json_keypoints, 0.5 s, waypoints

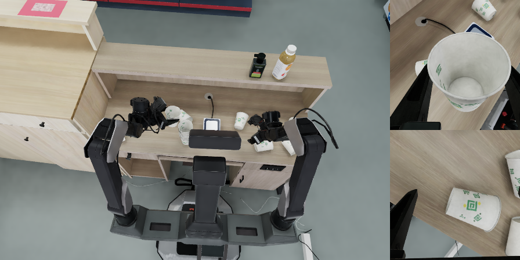R 373 -272 128, 44 13 -89, 58 -79 17, 106. L 393 152 270, 48 -75 -44, -83 -56 5, 66. Camera -142 45 1158, 46 0 -89, 2 -100 1
{"right": {"points": [320.1, -287.9, 234.2, 336.4, -222.0, 116.8, 410.0, -322.0, 138.6]}, "left": {"points": [334.4, 242.2, 323.0, 357.0, 127.6, 271.8, 428.2, 176.1, 267.4]}}

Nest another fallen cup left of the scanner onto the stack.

{"left": {"points": [334.7, 202.5, 301.9, 346.0, 82.1, 267.4, 415.3, 112.5, 267.0]}}
